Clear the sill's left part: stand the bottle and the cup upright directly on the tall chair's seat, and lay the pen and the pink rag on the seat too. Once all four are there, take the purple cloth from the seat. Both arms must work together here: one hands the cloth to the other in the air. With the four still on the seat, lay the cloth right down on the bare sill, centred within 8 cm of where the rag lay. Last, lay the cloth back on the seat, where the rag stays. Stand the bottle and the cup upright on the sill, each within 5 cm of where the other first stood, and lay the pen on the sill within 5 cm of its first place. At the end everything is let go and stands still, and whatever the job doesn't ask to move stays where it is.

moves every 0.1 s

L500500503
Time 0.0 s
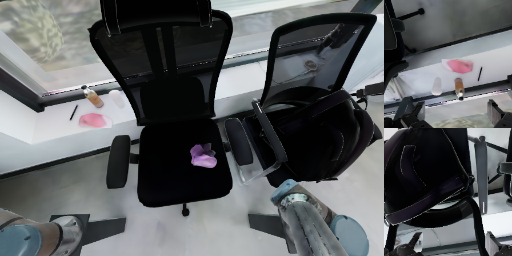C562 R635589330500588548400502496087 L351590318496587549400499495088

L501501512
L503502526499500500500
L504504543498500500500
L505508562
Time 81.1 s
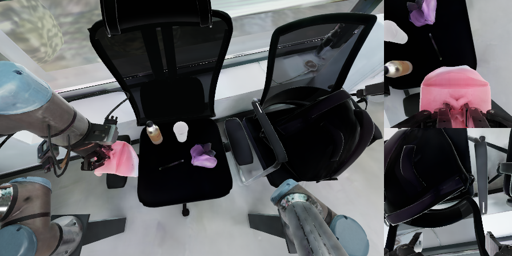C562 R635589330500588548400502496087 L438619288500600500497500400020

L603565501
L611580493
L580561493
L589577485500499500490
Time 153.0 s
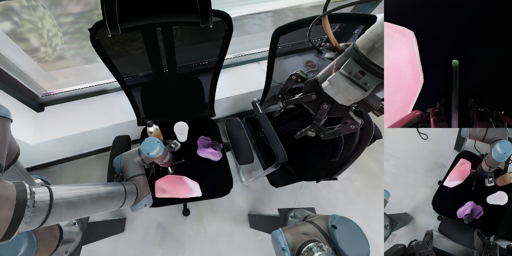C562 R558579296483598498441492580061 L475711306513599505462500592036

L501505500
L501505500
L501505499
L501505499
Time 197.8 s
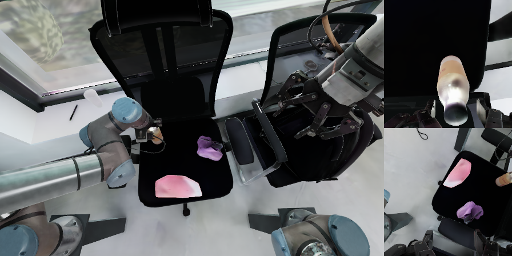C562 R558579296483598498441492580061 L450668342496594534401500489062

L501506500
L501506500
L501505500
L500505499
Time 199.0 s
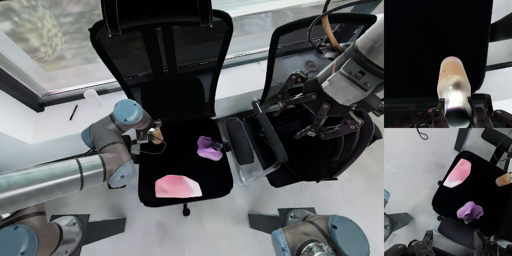C562 R558579296483598498441492580061 L451670342496594534401500489033

L500500499500500500467
L500500499500500500467
L500486500
L499472500
L499449500
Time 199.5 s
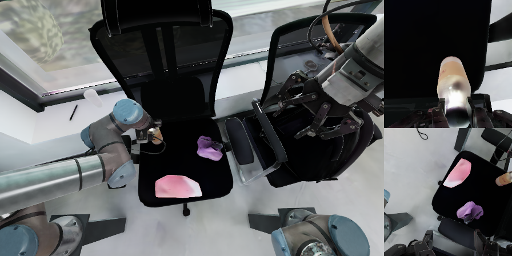C562 R558579296483598498441492580061 L450668342496594534401499489033

L501428501
L500414501500502500490
L500429501
L500425500500503500490
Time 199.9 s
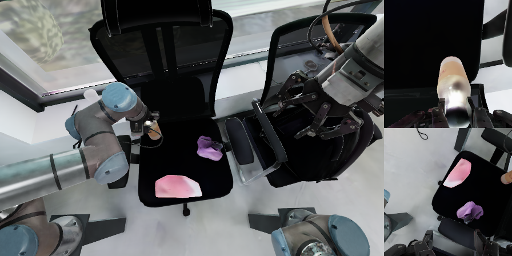C562 R558579296483598498441492580061 L451651342496594534401499490033

L495422501500504500490
L490414501500505499490
L490430501500504499490
L478430501501505499490
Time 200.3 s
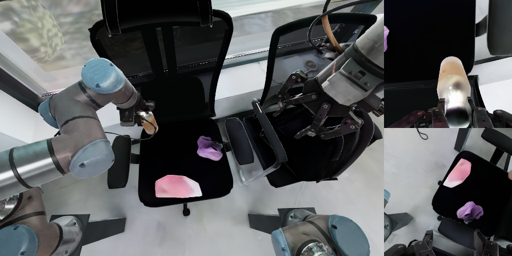C562 R558579296483598498441492580061 L449633342497594534400499493033

L468430502501505499490
L452431503501505500490
L439432503501506500490
L448448502500504500490
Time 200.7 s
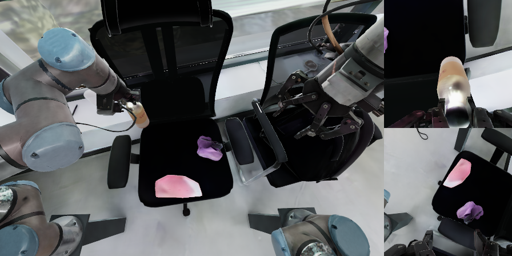C562 R558579296483598498441492580061 L440618343499594534400499497033

L442452502500504500490
L437454503500505499490
L429451503500505499490
L442460503501504499490
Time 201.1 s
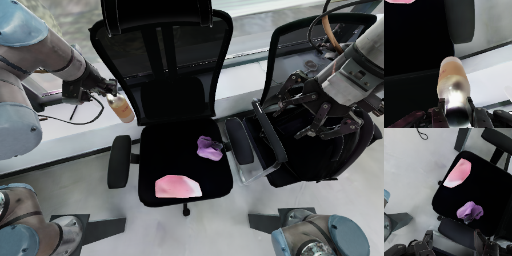C562 R558579296483598498441492580061 L425607343500594534400500501033

L438459502501504500490
L435457502501504500490
L428453503501505500490
L442461502500504500490
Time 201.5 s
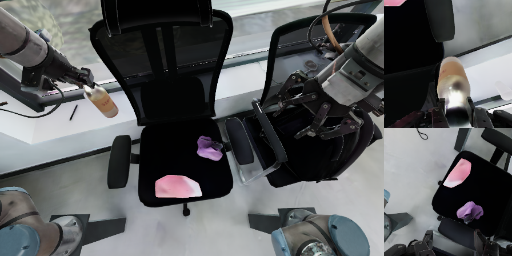C562 R558579296483598498441492580061 L410598344501594534400500505033

L438459502500504500490
L435457502500505499490
L427452502501505499490
L441461501501504499490
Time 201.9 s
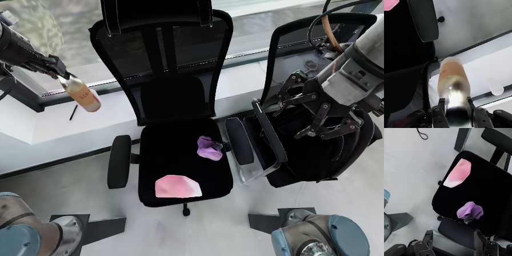C562 R558579296483598498441492580061 L395588345503594534400500509033

L438459501501504500490
L441461501501504500490
L440460501501504500490
L453469501500503500490
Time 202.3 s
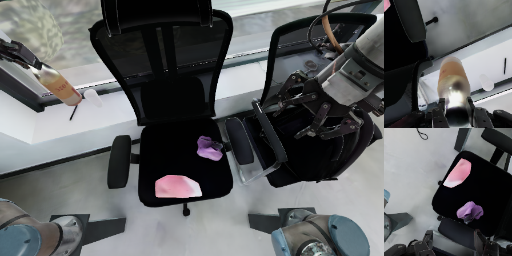C562 R558579296483598498441492580061 L381579345504594534401500512033

L468478501
L481487500
L490492500
L494495499
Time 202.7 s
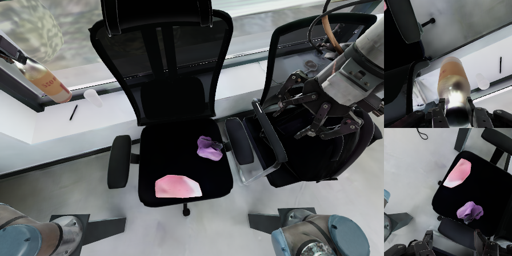C562 R558579296483598498441492580061 L375576346505594533401500513033

L497496499
L498497499
hold
hold
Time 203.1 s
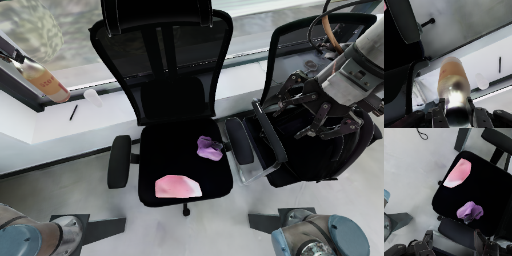C562 R558579296483598498441492580061 L374575345505594534401500513033

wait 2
L502503506
L505513521
L509528544
L512549572
L513572597
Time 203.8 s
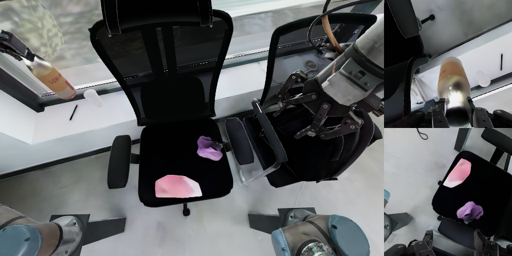C562 R558579296483598498441492580061 L376580354505594534401500513033

L510564582
L508583594
L505605603
L503589584
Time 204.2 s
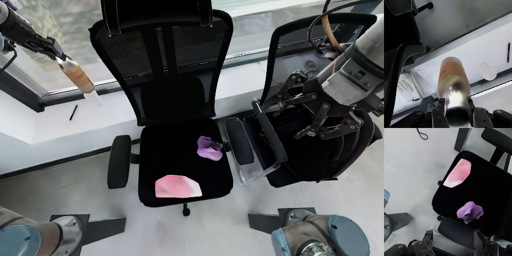C562 R558579296483598498441492580061 L378599377505594534401500513033

L498612593
L497586567
L492611575
L493587554
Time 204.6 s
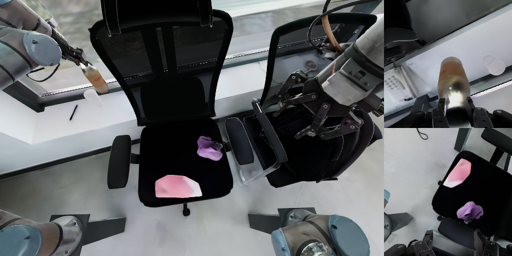C562 R558579296483598498441492580061 L378622397505594534401500513033

L487613562
L489589545
L484613550
L479630548
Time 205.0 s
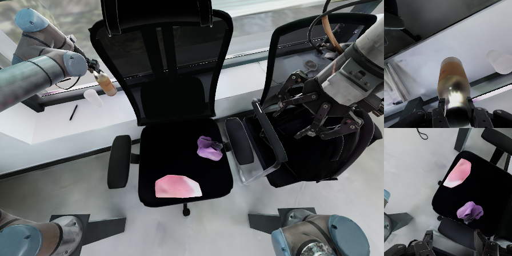C562 R558579296483598498441492580061 L376642408505594534401500513033

L482609537
L479617533
L478614525
L478607520
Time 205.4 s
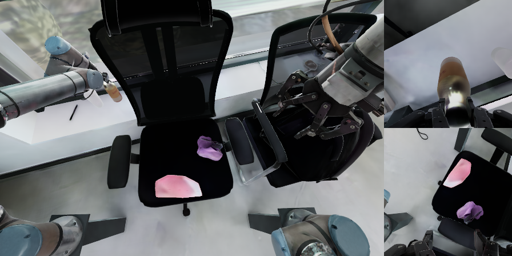C562 R558579296483598498441492580061 L370673419505594534401500513033

L482588513
L487561507
L492538503
L496521501
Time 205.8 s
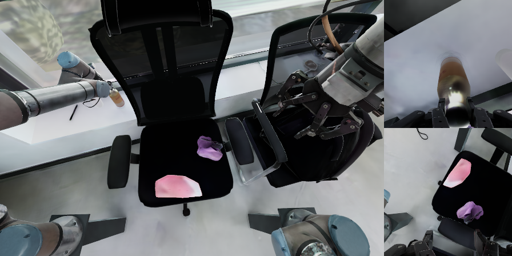C562 R558579296483598498441492580061 L367689421505594534401500513033

L498512500
L499507499
L500502499
hold
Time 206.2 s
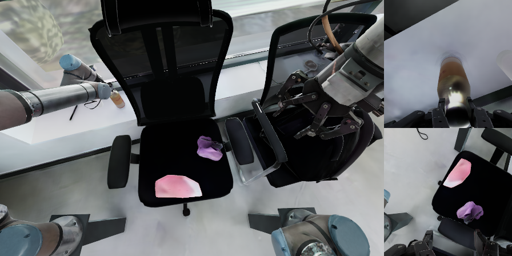C562 R558579296483598498441492580061 L366692421505594534401500513033

L500497499
L500497500
L500497500
L501496500
L501496500
L501497501
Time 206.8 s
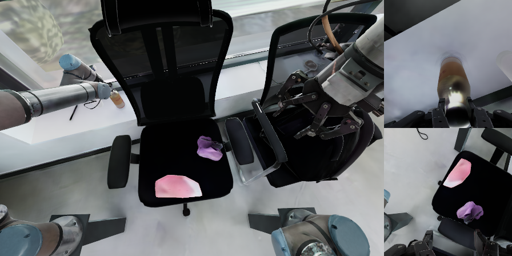C562 R558579296483598498441492580061 L366692421505594533401500513033

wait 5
L500502500
L499503500
L499504500
L499505500
L499506499
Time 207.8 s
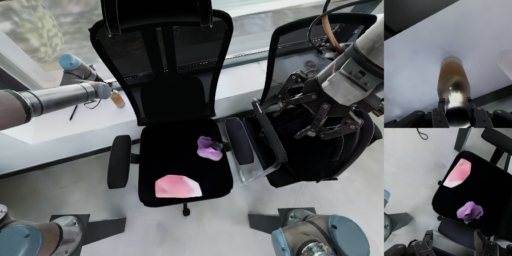C562 R558579296483598498441492580061 L366692421505594534401500513033

L499506499
L499506499
L499506499
L499507499
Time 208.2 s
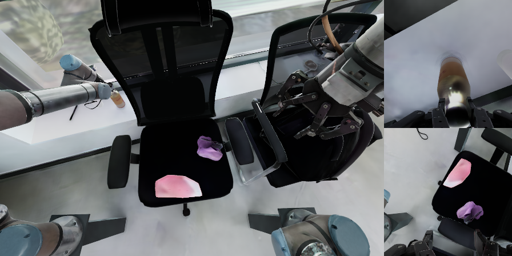C562 R558579296483598498441492580061 L366692422505594534401500513033

L499507498
L499507498
L499507498
L499507498
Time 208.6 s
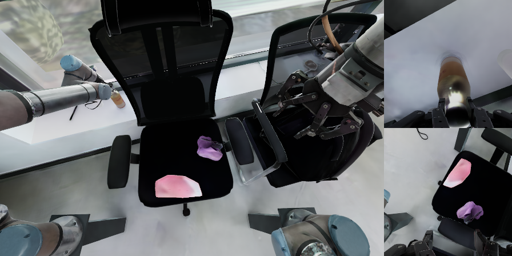C562 R558579296483598498441492580061 L366693422505594534401500513033

L500500500
L500500500500500500490
L500499500
hold
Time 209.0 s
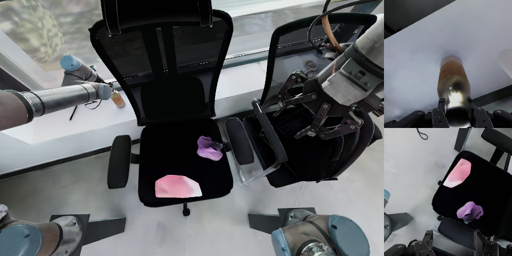C562 R558579296483598498441492580061 L366693422505594534401500513033

L500499500500500500530
L500499499500500500530
L500499499500500500530
L500499499500500500530
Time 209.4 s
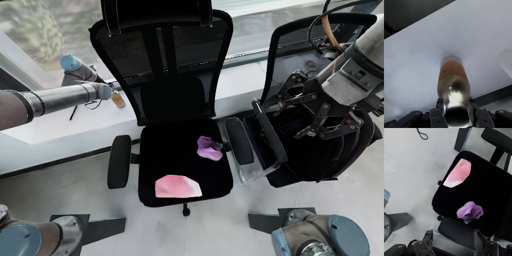C562 R558579296483598498441492580061 L367693422505594535401500513045

L500499499500500500525
L500500499500500500508
L500486499
L500472499
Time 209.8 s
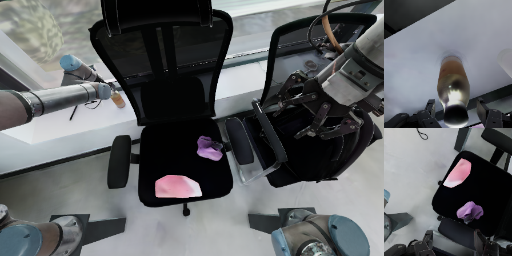C562 R558579296483598498441492580061 L367692422505594535401500513062

L494454488500498500500
L488440478501496500500
L480433463502493500500
L473432450502490500500
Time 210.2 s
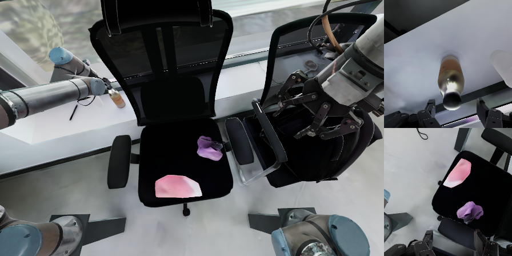C562 R558579296483598498441492580061 L365678417504593536401500511062

L477449458501491500500
L475450453501491500500
L473449450502490500500
L470444444502489500500
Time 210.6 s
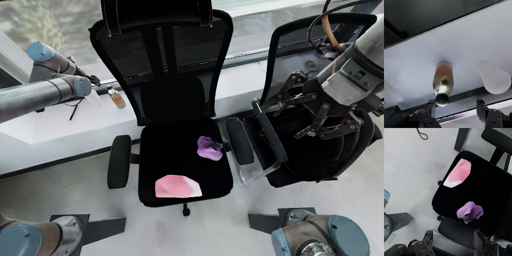C562 R558579296483598498441492580061 L359665406501593537400500503062

L467439439502488500500
L474453452502490500500
L474452450502490500500
L473451449502490500500
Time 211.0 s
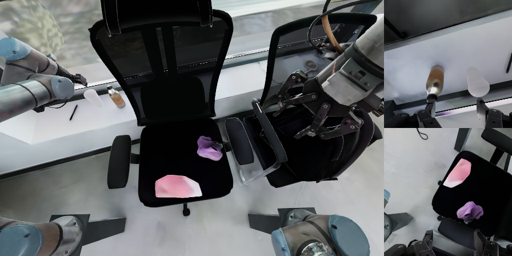C562 R558579296483598498441492580061 L353653395498592539400500495062

L472450448502490501500
L472449448502490501500
L479462460501492500500
L485475473501495500500
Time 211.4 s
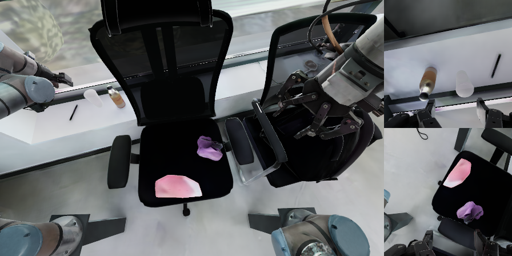C562 R558579296483598498441492580061 L346640382494591540401500486062

L491486485500497500500
L495494492
L497498496
L498500498
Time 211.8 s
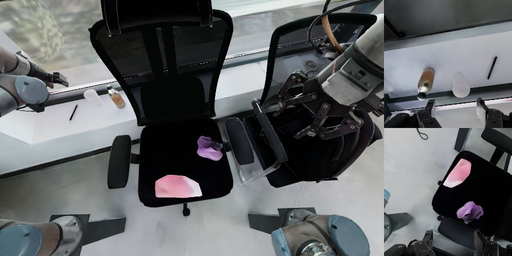C562 R558579296483598498441492580061 L345637379494591540401500484062

hold
hold
hold
hold
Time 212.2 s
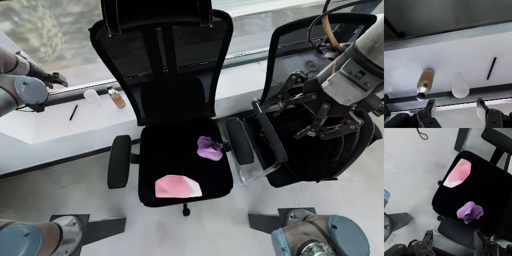C562 R558579296483598498441492580061 L344637378493591540401500484062

hold
hold
hold
hold
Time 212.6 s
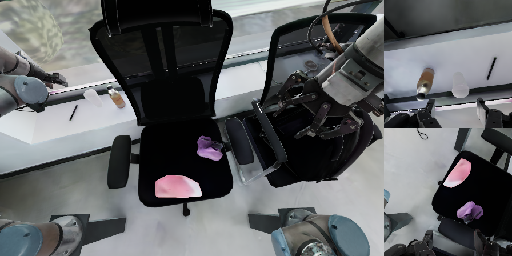C562 R558579296483598498441492580061 L344638378493591540401500484062

hold
hold
hold
hold
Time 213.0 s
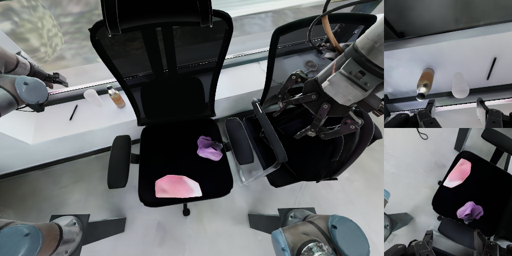C562 R558579296483598498441492580061 L344638379493591540401500484062

hold
hold
hold
hold
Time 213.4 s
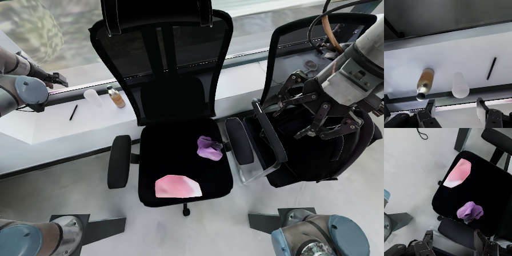C562 R558579296483598498441492580061 L344638379493591540401500484062

done
